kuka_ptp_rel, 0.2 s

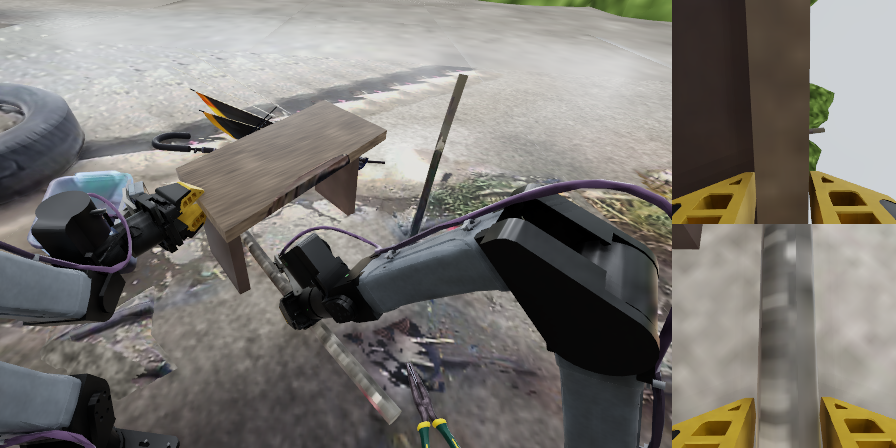R joints 58 116 65 -1 9 11, 276 88 22, 45 43 -78, 70 -72 1, 28. L joints 13 74 14 65 44 -96, 332 268 212, 85 -52 6, -3 6 100, 22. Camera -101 -1 556, 76 5 -65, 10 -99 4

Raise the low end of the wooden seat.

R: PTP_REL {A1 -0.06, A2 -0.78, A3 0.87, A4 -3.49, A5 -0.37, A6 0.22}
R: GRIP(0.0)
L: PTP_REL {A1 -0.24, A2 -3.56, A3 1.67, A4 -5.46, A5 -0.23, A6 -0.06}
L: GRIP(15.8)
